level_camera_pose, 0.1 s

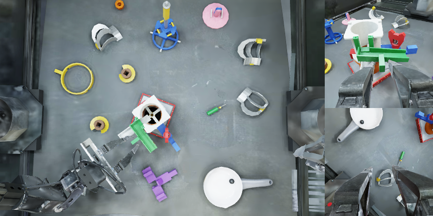R 297 476 -76, -41 89 -18, -78 -24 58, 30. L -77 601 -57, 77 25 58, 60 1 -80, 19. Camera 721, 0 100 6, 100 0 0
R574619231459589482422476558030 L481650236577525558560501420019

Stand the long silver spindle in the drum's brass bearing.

L479650235577525558560501420020
